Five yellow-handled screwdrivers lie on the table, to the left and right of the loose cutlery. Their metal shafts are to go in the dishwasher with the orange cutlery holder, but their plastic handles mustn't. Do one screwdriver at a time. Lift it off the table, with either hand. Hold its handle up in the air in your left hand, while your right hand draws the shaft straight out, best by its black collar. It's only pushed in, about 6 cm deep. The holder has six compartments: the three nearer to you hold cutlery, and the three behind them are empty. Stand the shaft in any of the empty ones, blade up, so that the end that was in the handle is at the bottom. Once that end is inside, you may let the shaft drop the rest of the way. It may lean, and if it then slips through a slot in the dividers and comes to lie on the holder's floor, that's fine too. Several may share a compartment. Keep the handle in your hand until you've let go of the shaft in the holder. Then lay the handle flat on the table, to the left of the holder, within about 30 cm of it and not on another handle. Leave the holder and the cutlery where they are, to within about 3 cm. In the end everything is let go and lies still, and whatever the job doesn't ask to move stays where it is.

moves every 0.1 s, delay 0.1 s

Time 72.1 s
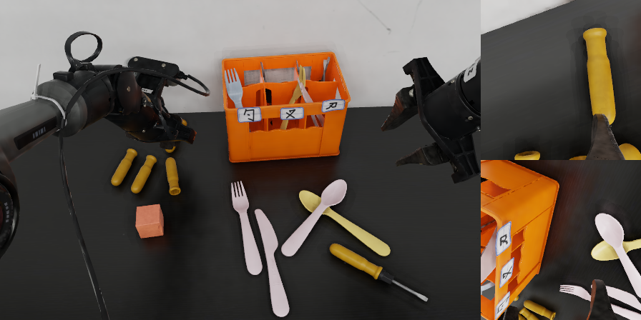C549 R545600340468589532522540411043 L464626375516586549592506461032

R509528451470530513500 L543463450508524506506
R507530455469530512506 L540467446508525508508
R506532457469531512500 L537468444509526508506
R504533462470530511505 L535469444510526508507
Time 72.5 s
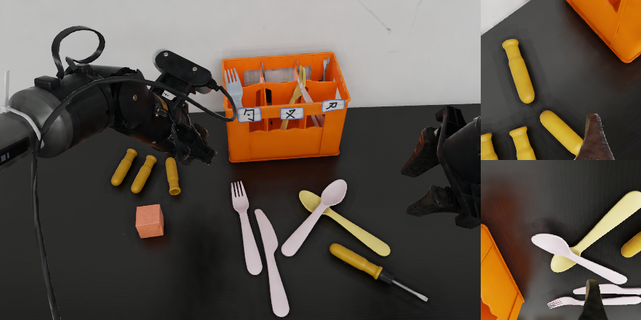C549 R549611326463592515480508402051 L479611355525584549575516436042

R503533465471528510500 L534469445511526508505
R501529472475524508500 L534475451511524506507
R500527475478521506500 L533481456510523505505
R499520480483515504500 L529489465508519504507
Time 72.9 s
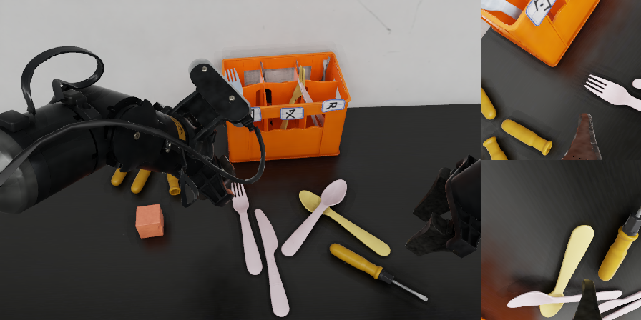C549 R550620318458590504453482414053 L490602337533580549553528420050

R499515485487511503500 L525493471507517504506
R499509489491506502500 L518496480506512503500
R498506491494503502500 L513498487505509502500
R498504491496502502500 L508499494503505501500
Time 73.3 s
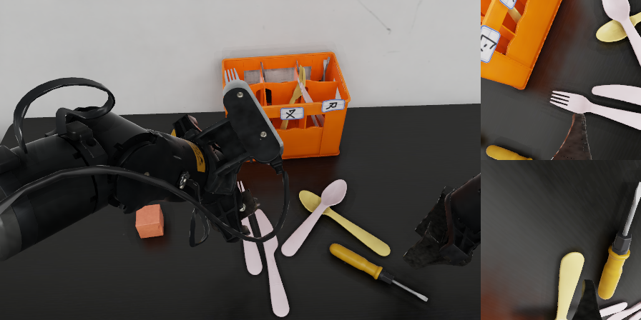C549 R550623317456590501446475420053 L496601329537579548539533414055

R498503491496501502500 L505499498503503500500
R498503491496501501500 L504498500
R498503492496500501500 L503498500
R498503492496500501500 L503498501
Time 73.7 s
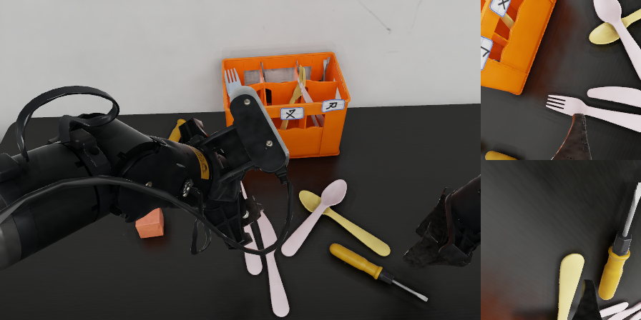C549 R550623317456590501445474420053 L497601328538579548537534414055

R498503491496500501500 L503498501
R498502491497500501500 L503498501
R498502492497500501500 L503498500
R498503492496500501500 L503498501
R498502492497500501500 L502498501
R498502491497500501500 L502498501
R498503491496500501500 L502498501
R498502492497500501500 L502498501
R498502492497500501500 L502498501
R498502491496500501500 L502499500
R498502491497500501500
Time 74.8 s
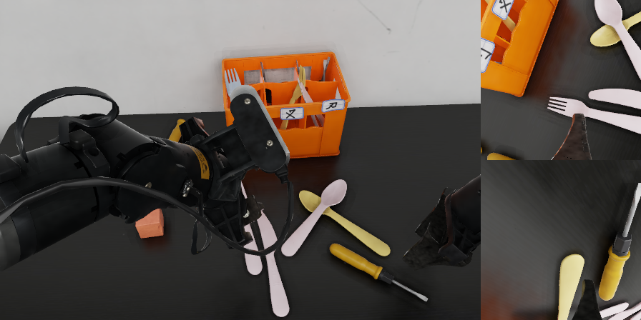C549 R550623317456590501445474420053 L497601328539579548537535414055

R498502492497500501500
R498502492497500501500
R498502492497500501500
R498502491497500501500
R498502492497500501500
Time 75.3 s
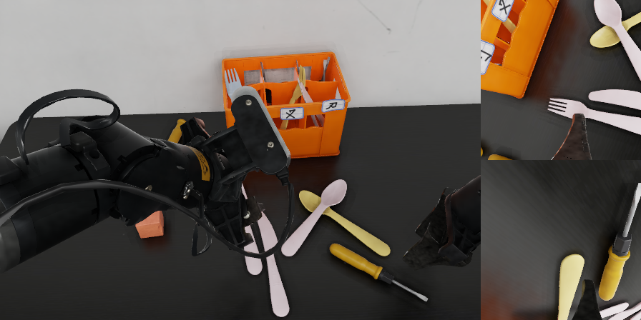C549 R550623316456590501445473421053 L497601328539578549536536414055

R498502493497500501500
R498501494
R498501494
R498501493
R494508492497501501500
R491515491496501500500
R485524491496503499491
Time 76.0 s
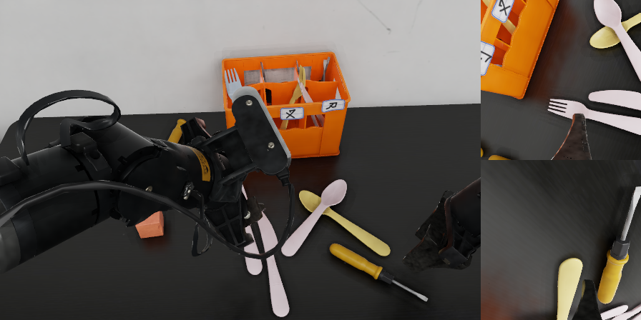C549 R550625316456590500444473421053 L497601328539578549536536414055

R481531490495504499491
R481533490495503499489
R482531491496502500494
R486525493
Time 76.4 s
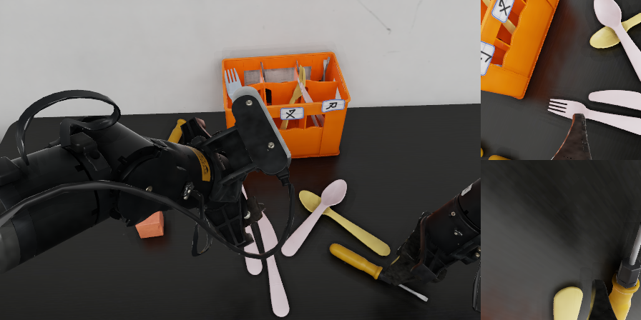C549 R545633315457590499442472424041 L497601328539578549536536414055

R488520493
R491516493
R492516492
R495516489497498499500
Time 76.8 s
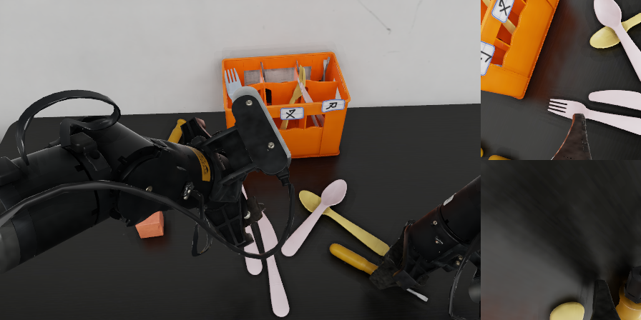C549 R541637316456590501440472425039 L497601328539578549536536414055

R498515488496498499500
R499515487495498498461
R500515486495498498461
R500514485495498498477
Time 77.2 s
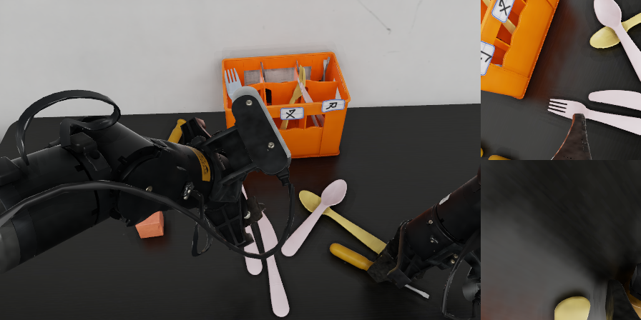C549 R541638317456590504440474425018 L497601328539578549536536414055

R499513484494497499483
R499513484494497499483
R499513483494497499483
R499506484497494499490
R498500485499490498490
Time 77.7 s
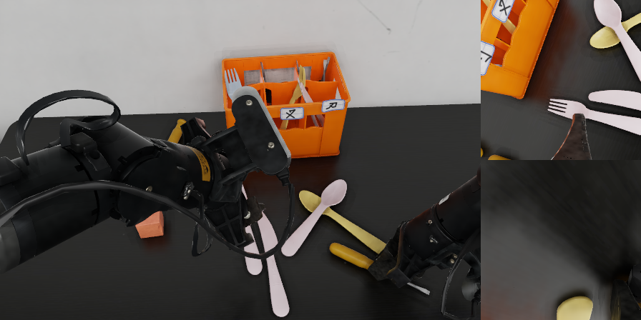C549 R541638317456590504440474425018 L497601328539578549536536414055

R494488489505483497490
R491476493511477497490
R484463503518470497490
R478456513523467497490
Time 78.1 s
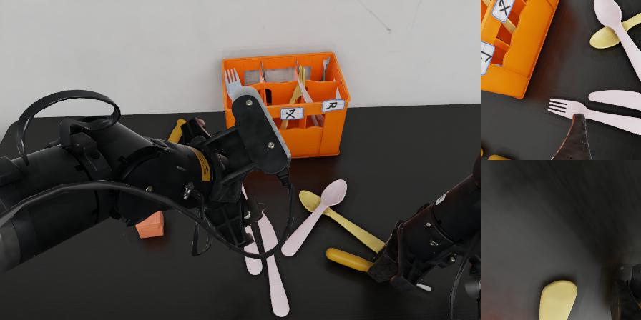C549 R539633317458591505455484412018 L497601328539578549536536414055

R473456519525465496490
R470459522526465495490
R469463524526466494490
R468466526526466493490
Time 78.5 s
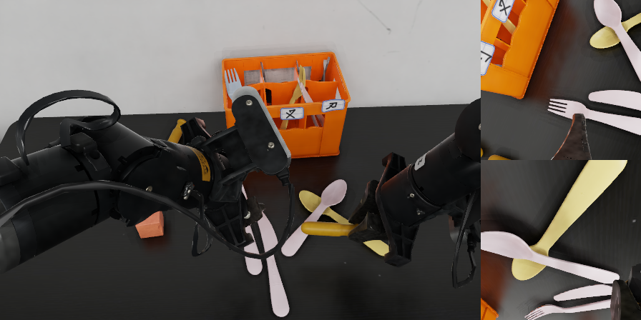C549 R531621325458589515486510402018 L497601328539578549536536414055

R469473526524469493490
R471480524522472492490
R476485518518477493490
R479486516515481494490
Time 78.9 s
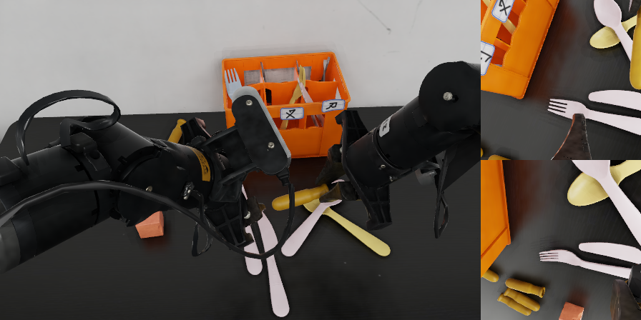C549 R520611335458587525522537410018 L497601328539578549536536414055

R484488512512486496490
R488491509509489497490
R492495504505493498490
R495497502503496498490
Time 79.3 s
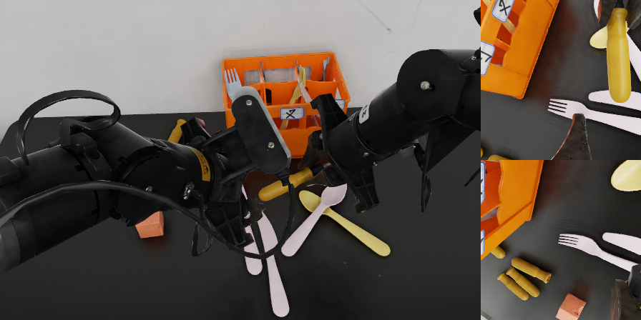C549 R516609338457586529532544416018 L497601328539578549536536414055

R497498500502497499490
R497498499502497499490
R497498499
R498498499
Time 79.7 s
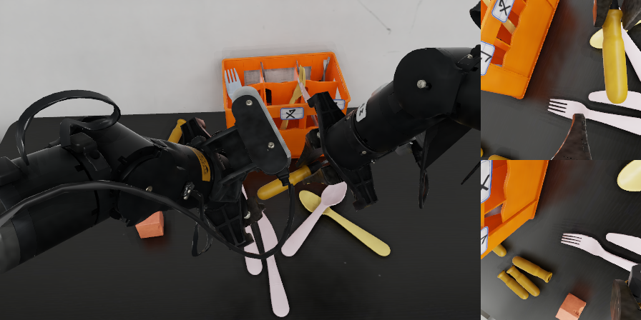C549 R516609339457586529534545417018 L497601328539578549536536414055

R498498499
R498498499
R497498499
R497498499
R498498499
R498498499
R498498499
R498498499
R498499499
R499499499
R499499500
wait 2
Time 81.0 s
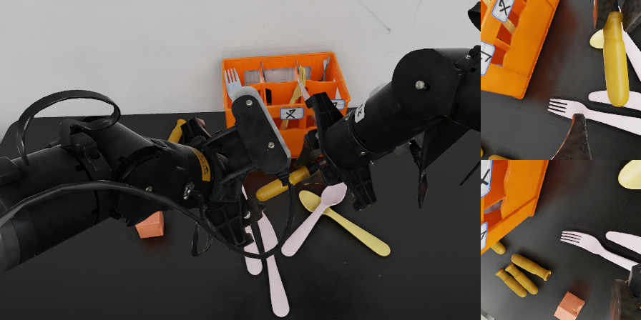C549 R515609339457586529535545418018 L497601328539578549536536414056

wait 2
L506505504500499495494
R500500500500500500490 L512511508501499491494
L516516512502498487490
L518520514501497485493
L517522516500497489492
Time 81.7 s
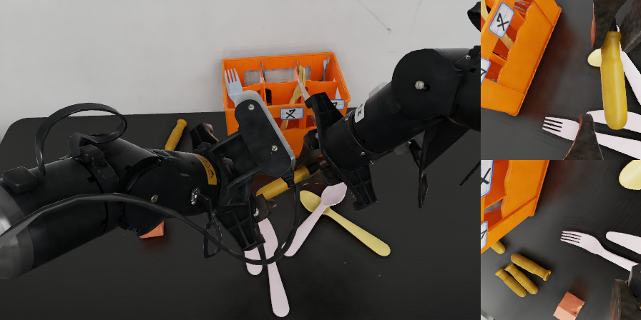C549 R515609339457586529535545418018 L502603330547573551540534415046

L516523518500498494495
L512520515
L509516513
L506507509500499499460
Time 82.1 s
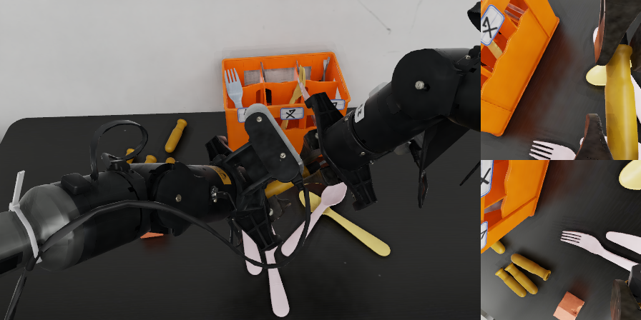C549 R515609339457586529535545418018 L506610334551569551544530415040

L503502507500499499460
L502501504500500500476
L502501503500500500485
L502501503500500500485
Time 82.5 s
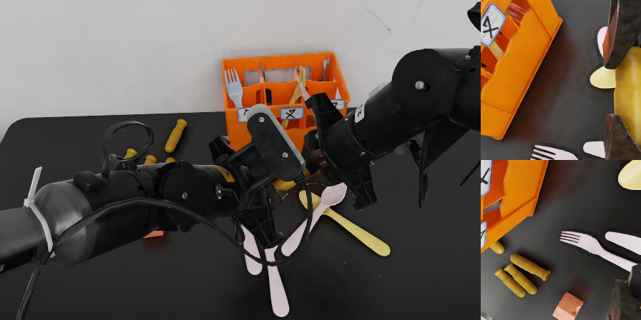C549 R515609339457586529536545418018 L507611335551569552544531416017

L502501503500500500485
R500500500500500500517 L502501503
R500500500500500500517 L502501503
R500500500500500500513 L502501502
L502500502
hold
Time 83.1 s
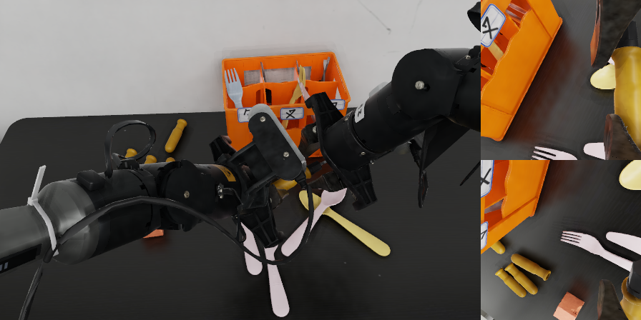C549 R515609339457586529536545418033 L507612335550569552544530416017

hold
R504492496
R509484493
R515471489500500500512 L497498499499502500490
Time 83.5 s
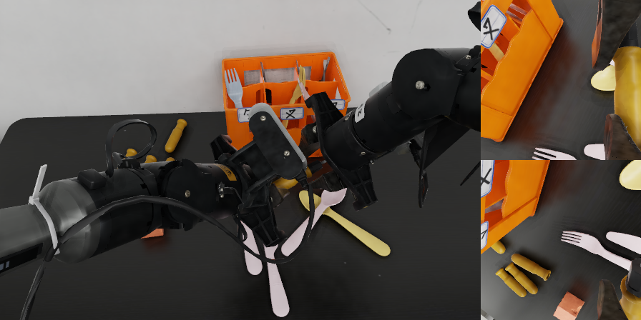C549 R516607338457585529536546419033 L507612336551569552545530416017

R521462486500500500512 L493495498498503501490
R518466489500499500515 L489493496496506502490
R512474493501498500510 L485489496495506502490
R504491497500498499506 L487488496496506501490
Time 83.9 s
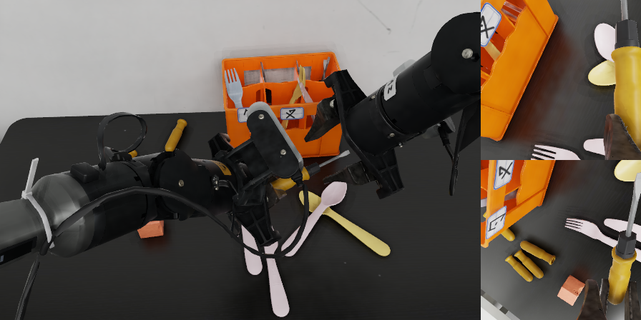C549 R520597336456585530535547419052 L506611335551571548540529413017

R500502500 L491490496497505501490
R500504500 L495494497498503500490
R500504500 L497495497
R500503500 L498496498
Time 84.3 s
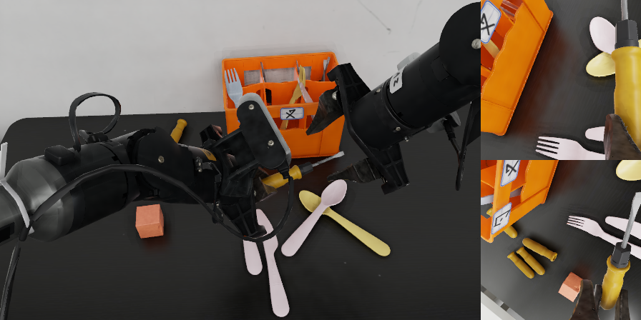C549 R520596335456584530536547420055 L503609335552574543536527411017

R500503500 L498495498
R500503500 L498495499
R500503499 L498495499
R500502500 L498495499
R500502500 L499496498
R500502500 L499496498
R500503499 L499497499
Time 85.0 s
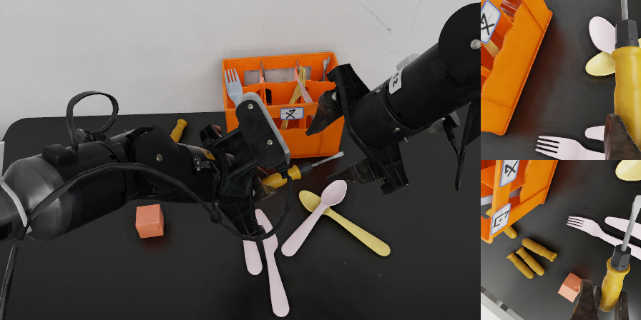C549 R520596336456585530536547420055 L503609335552574543536527411017

R500502500 L499497499
R500502499 L499497499
R500502499 L499497499
R500502499 L498497499
R500502499 L498497499
L499498499
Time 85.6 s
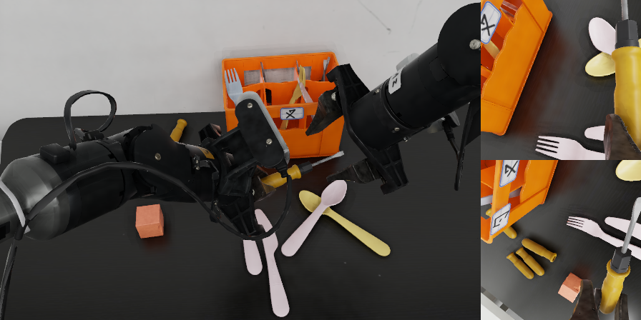C549 R520596336456585530536547420055 L503609335552573543536527411017

R501502500
hold
hold
hold
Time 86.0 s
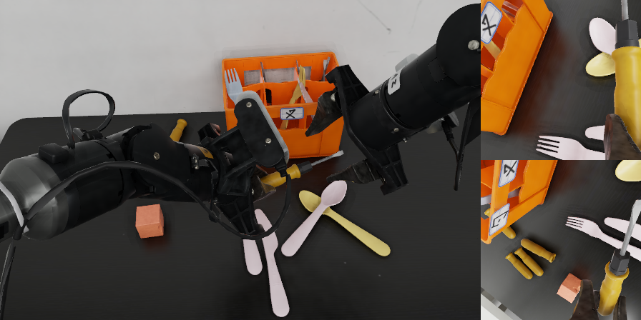C549 R520597336456585530537547420055 L503609335553573543536527411017

hold
hold
hold
hold
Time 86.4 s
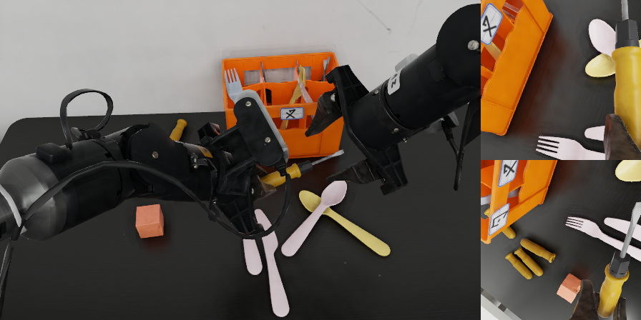C549 R520597336456585530537547420055 L503608334553573543536527411017

hold
R497508503498498502489
R494517507497497504489
R491523510497497504484
R489523512498499505489
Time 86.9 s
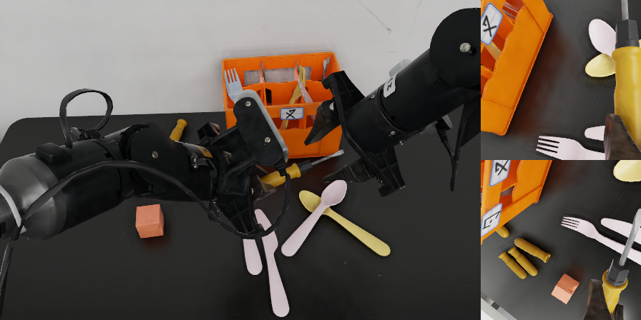C549 R519601337454585525540545420040 L503608334553573543536527411017

R490519510499500504495
R492515508
R496510505
R498506503
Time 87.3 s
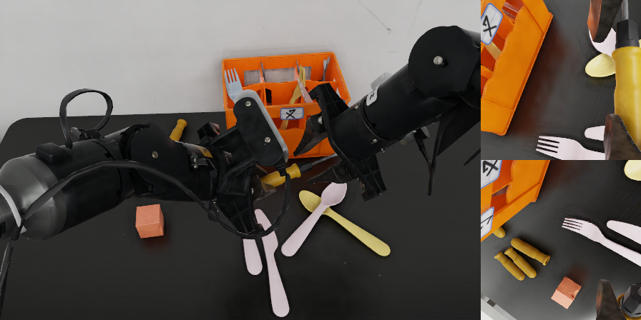C549 R516606339451584524539545420035 L503608334553573543536527411017

R499503501500502501465
R500502501500502501465
R500502501500502501481
R500502501500502501488
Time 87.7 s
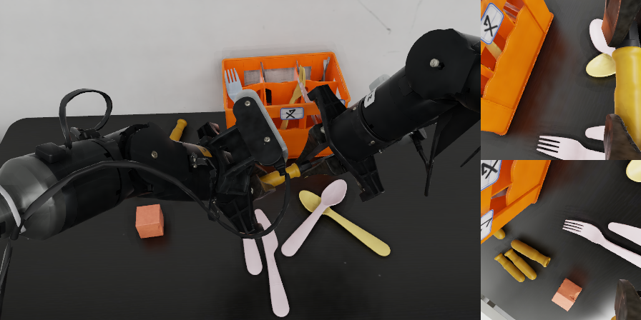C549 R516607339451584524539545420013 L503608335553573543536527411017

R499502501500502501488
R499502501500502501488
R509500504
R518499508
R531497513
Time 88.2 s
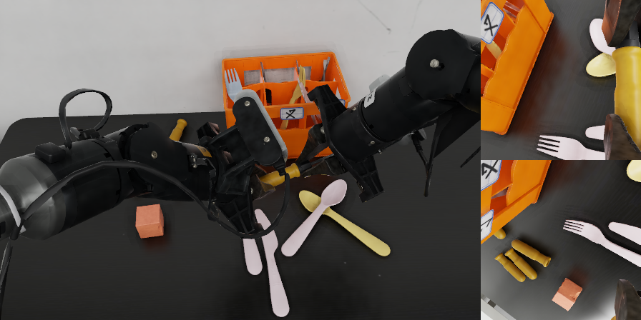C549 R516607340451584524539546420013 L503608335553573543536527411017

R542496517
R544494518501501499490
R541492517502500499490
R526486522511492495490
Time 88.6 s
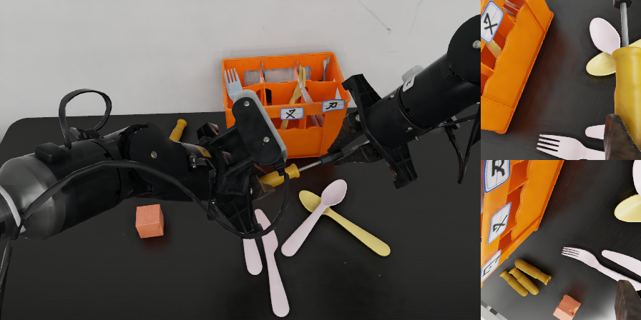C549 R530606346452584525538545419013 L502608335553573543536527411017

R512482527519484491490
R500479532526477487490
R494478535529475484490
R490473537532474483490 L494501507499497500490
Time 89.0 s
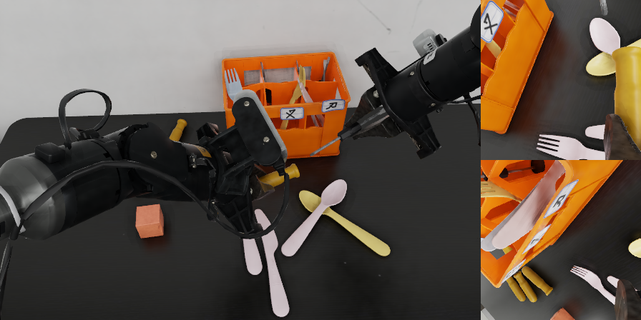C549 R533601354455583533555555437013 L502608335553573543536527411017

R486469537534475483490 L488502514498494500490
R486470534534475481490 L481503521497490499490
R487473532533475479490 L476505527496487499490
R492475530532476477490 L472508528495486500490
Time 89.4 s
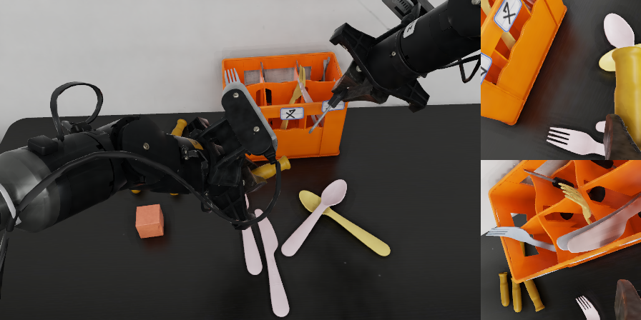C549 R528593366459577549582555483013 L498608339550573546544524413017

R497474530532478475490 L471509528494486500490
R502467534533481475490 L470509527494486500490
R505459537535483475490 L469509525494486500490
R495457543537485477490 L468510524494486500490
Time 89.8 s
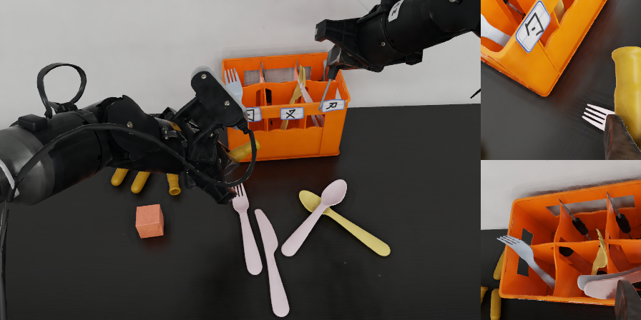C549 R528587375464570562593534516013 L490609347544576548555520419017

R484459547539486479490 L467511523495486500490
R467472544537487484490 L468511524495486499490
R457484539534487488490 L469511525495486499490
R459503529524490493490 L471511528496486499490
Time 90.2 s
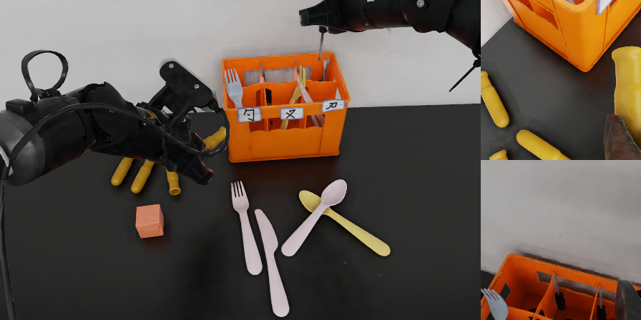C549 R521579391465547581592498540013 L478612355536578551569514429017

R466516521514492496490 L473511529496485499490
R478523513505496499490 L476511532497486498490
R486524508500498501490 L478512533498486498490
R493522506496501504490 L478513533498487498490
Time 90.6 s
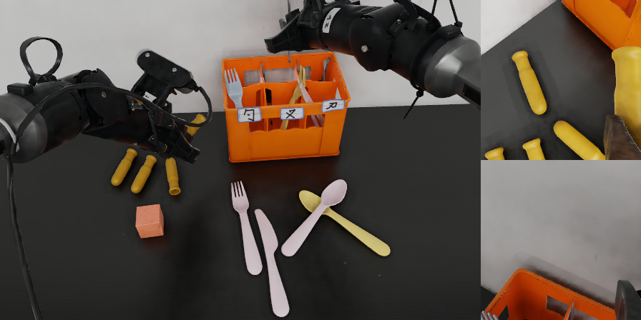C549 R512590396462544582588490546013 L471615365530579553579510440017

R495521504494502505490 L477513532498486497490
R497514503494503506490 L474514531498486497490
R499508502494503507490 L473516528497486498490
R499501501496502506490 L472519526497486498490
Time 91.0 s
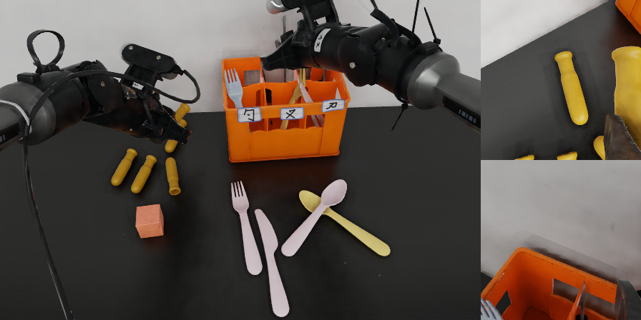C549 R512598397462548579589495545013 L464618374525579555587507451017

R500495501499501504490 L473522524496486498490
R501493502500501503516 L475526522496487498490
R501492502501501502516 L478529521495487497490
R504486500503500500512 L483531516496489498490
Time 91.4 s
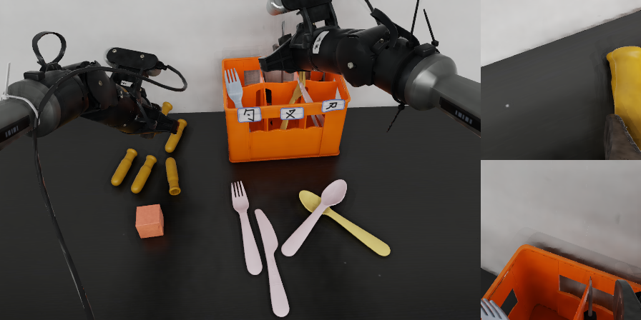C549 R511599397462549578590499544026 L456626382518581555594502466017

R507480497504500498500 L487532511496492498490
R512475484502501497500 L492528507498495499490
R517471471499502496500 L494522507
R523474456494504497500 L496516507
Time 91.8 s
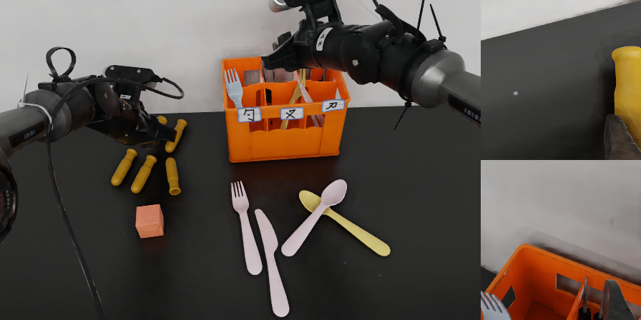C549 R514595393464550579590496544027 L453636384516584552596500471017

R526478446491506498500 L497515505
R525485444490507499500 L497512503
R523491447490507500500 L497509502
R519495457492506500500 L497506503501499501517
